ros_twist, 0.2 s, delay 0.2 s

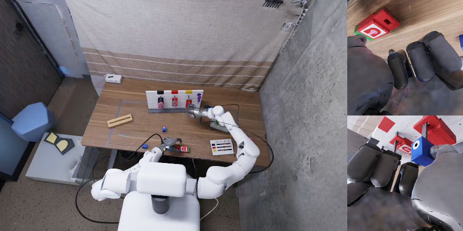R 668 -133 184, 85 19 -50, 23 -97 1, 23, tips -21 -148 234, -18 -175 234, -4 -138 138, 19 -142 130, 32 -145 124. L 389 -70 63, 1 -50 -87, 100 1 1, 52, tips -54 138 231, -52 197 232, -18 138 131, 4 142 127, 23 144 123. Camera -184 -41 1394, 54 2 -84, 7 -100 2

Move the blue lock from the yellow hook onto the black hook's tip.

right_twist: {linear: {x: -0.054, y: -0.006, z: -0.009}, angular: {x: 0.00, y: 0.00, z: 0.00}}
right_gripper: {position: 0.000}
right_thumb: {thumb_x: 0.000, thumb_y: 0.000, thumb_z: 0.000}
right_index: {index_x: 0.000, index_y: 0.000, index_z: 0.000}
right_middle: {middle_x: 0.000, middle_y: 0.000, middle_z: 0.000}
right_ring: {ring_x: 0.000, ring_y: 0.000, ring_z: 0.000}
right_little: {little_x: 0.000, little_y: 0.000, little_z: 0.000}
left_twist: {linear: {x: 0.000, y: 0.000, z: 0.000}, angular: {x: 0.00, y: 0.00, z: 0.00}}
left_gripper: {position: 0.054}
left_thumb: {thumb_x: 0.000, thumb_y: 0.000, thumb_z: 0.000}
left_index: {index_x: 0.000, index_y: 0.000, index_z: 0.000}
left_middle: {middle_x: 0.000, middle_y: 0.000, middle_z: 0.000}
left_ring: {ring_x: 0.000, ring_y: 0.000, ring_z: 0.000}
left_little: {little_x: 0.000, little_y: 0.000, little_z: 0.000}
